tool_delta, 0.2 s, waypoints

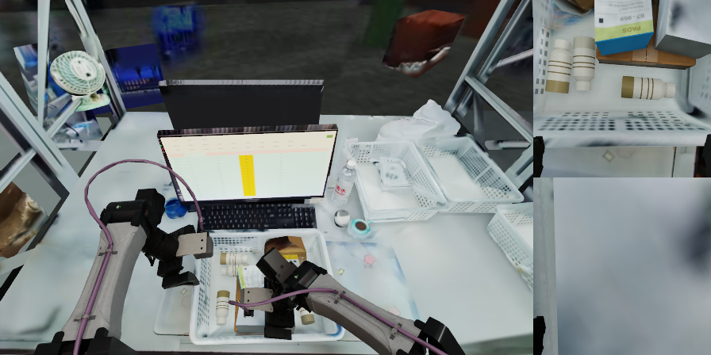R 7 765 217, -33 94 -2, -1 2 100, 90. L -179 642 300, 47 88 5, 11 -1 -99, 90. Camera 880, 0 73 68, 100 0 0

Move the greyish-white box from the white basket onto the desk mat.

R501504509498499501500 L500501500500500500500
